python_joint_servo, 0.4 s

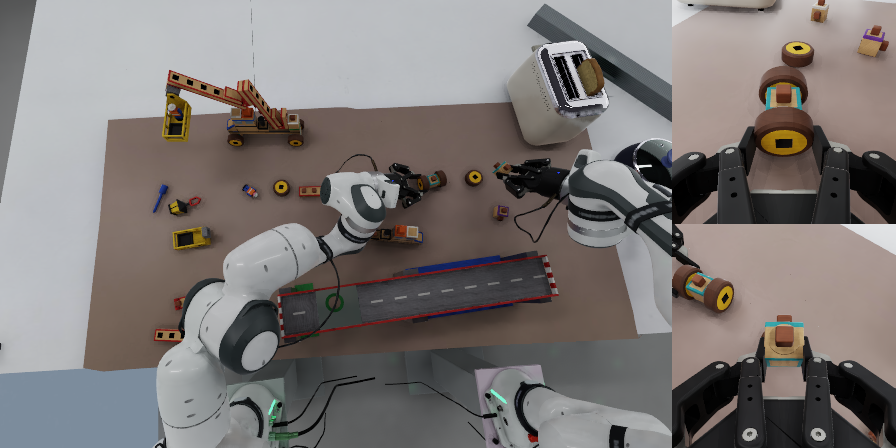R joints 0 5 -2 -127 71 151 -99, 641 -360 121, 54 45 -71, 64 -77 0, 32. L joints -8 55 -44 -85 -57 163 106, 649 -146 30, 19 -86 -48, -97 -23 3, 51. Camera 324 140 934, 23 -2 -97, -5 -100 1
right.servo_j([-0.001, 0.090, -0.027, -2.225, 1.244, 2.643, -1.729])
right.gripper.move(0.032)
left.servo_j([-0.141, 0.965, -0.768, -1.486, -0.989, 2.849, 1.849])
left.gripper.move(0.051)

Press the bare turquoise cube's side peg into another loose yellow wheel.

right.gripper.move(0.000)
left.servo_j([-0.138, 0.958, -0.769, -1.494, -0.994, 2.849, 1.850])
left.gripper.move(0.068)
